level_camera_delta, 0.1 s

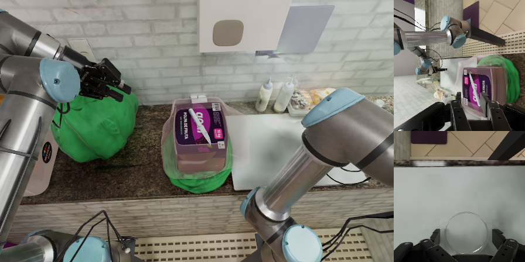R 597 955 502, 0 100 0, -100 0 -5, 88. L -204 467 445, 71 71 3, -71 71 -2, 36. Camera 981, 0 83 56, 100 0 0

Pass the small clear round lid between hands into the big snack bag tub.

R500510500500500500500 L500500500500500500501
